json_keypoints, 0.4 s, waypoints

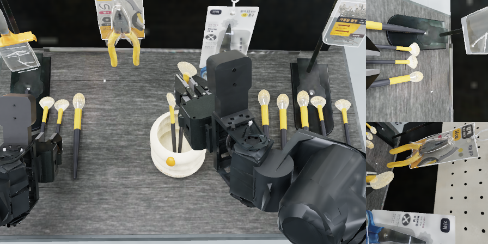R 554 20 238, 82 40 -41, 40 -91 -9, 8. L 530 268 62, 71 0 -70, 1 -100 0, 19. Camera 153 29 875, 47 -1 -88, 3 -100 3
{"right": {"points": [456.0, -28.0, 287.5, 548.7, 32.9, 239.6, 559.9, 7.7, 237.2]}, "left": {"points": [444.6, 267.9, 146.9, 530.0, 249.1, 62.5, 529.6, 287.8, 62.4]}}

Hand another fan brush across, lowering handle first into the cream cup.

{"right": {"points": [455.7, -27.7, 260.7, 548.1, 30.1, 209.4, 556.1, 11.9, 207.3]}, "left": {"points": [460.4, 268.0, 135.9, 545.6, 248.7, 51.2, 545.2, 289.0, 51.2]}}
